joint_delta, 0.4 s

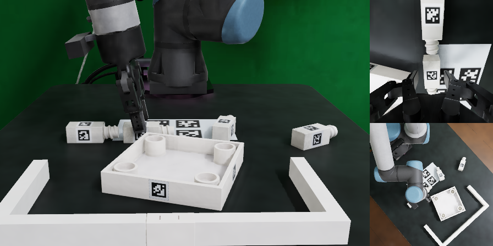R joints -221 -87 141 -136 -82 50, 346 -77 42, -3 20 -98, -100 2 4, 47. Camera 1064 -34 270, -95 5 -31, 5 100 1

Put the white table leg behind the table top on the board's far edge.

R500466488546500500499
